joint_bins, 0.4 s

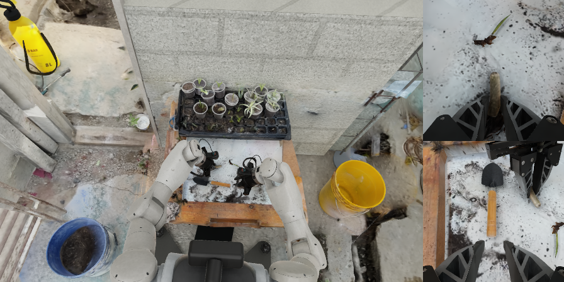R joints -67 -63 67 -88 -25 28 80, 429 -95 75, 8 54 -84, 99 -15 0, 25. L joints 43 -80 -44 -47 15 26 -62, 527 13 13, 10 -46 -88, -98 -22 0, 12. Camera -12 15 1296, 47 1 -88, 5 -100 2

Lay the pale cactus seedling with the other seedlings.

128 128 128 128 128 128 128 79 127 130 128 122 128 133 124 32
